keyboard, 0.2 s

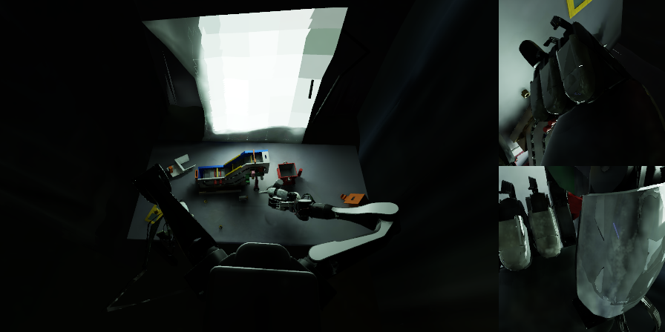R 128 1095 547, -72 12 68, -37 -90 -23, 51, tips 29 109 75, 31 33 81, 27 73 8, 43 70 -3, 56 69 -17. L -295 1165 426, 16 98 9, -51 1 86, 38, tips 26 -101 81, 27 -37 83, 22 -72 16, 38 -71 6, 54 -70 -5. Camera 1221, 1 84 54, 100 -2 0

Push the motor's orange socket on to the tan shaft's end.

R> a10 r5 w3 e2 j3 x49 L> x1
